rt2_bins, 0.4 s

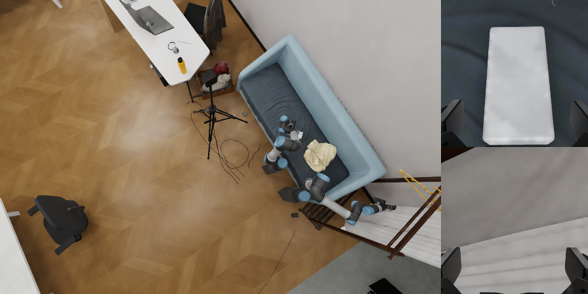R 492 -565 1125, 88 -34 -32, 16 -41 90, 85. L 374 479 599, 39 -50 -78, -79 -61 0, 85. Camera -713 368 3077, 9 15 -98, 86 -52 0

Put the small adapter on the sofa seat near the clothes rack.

0 81 154 56 149 160 109 0 128 128 128 128 128 128 0
